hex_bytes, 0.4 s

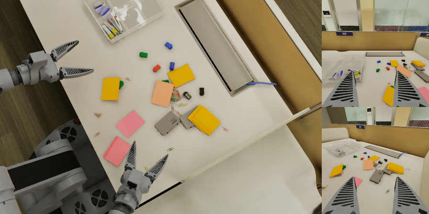R -36 1177 130, 33 48 81, 93 -1 -37, 118. L -288 1130 478, 82 36 45, 48 0 -88, 119. Camera 1330, 0 97 24, 100 0 0

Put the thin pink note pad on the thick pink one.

81F6F6988AB267462703A80080080080080080001F
